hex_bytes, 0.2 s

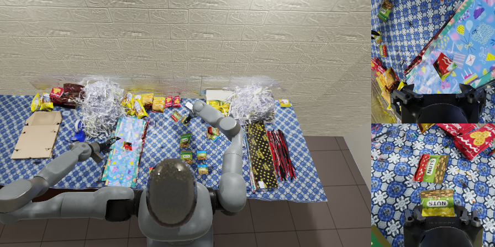R 19 1330 763, -28 93 22, 55 -2 83, 70. L -449 1179 492, 31 81 50, -63 57 -53, 101. Camera 1339, 1 88 48, 100 -1 0

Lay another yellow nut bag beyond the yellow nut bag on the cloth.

7FA7FE7487F17E77FD5B980080080080080080000A
